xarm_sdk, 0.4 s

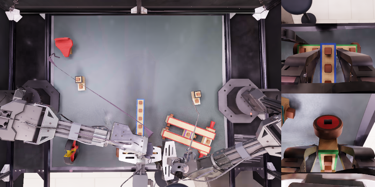R -232 -64 55, 1 45 -89, -100 2 1, 31. L -225 0 122, -42 4 -91, 3 100 3, 31. Camera 0 -1 846, 4 -1 -100, -1 -100 1
right.set_servo_cartesian([-232.0, -64.4, 55.2, 179.7, 26.6, -91.4])
right.set_gripper_position(492)
left.set_servo_cartesian([-225.0, 0.1, 121.8, 177.8, -25.1, 179.3])
left.set_gripper_position(493)

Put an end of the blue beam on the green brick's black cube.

right.set_servo_cartesian([-232.4, -64.7, 55.0, 179.6, 26.6, -91.3])
right.set_gripper_position(0)
left.set_servo_cartesian([-226.5, 0.6, 123.1, 178.9, -26.2, 179.7])
left.set_gripper_position(759)
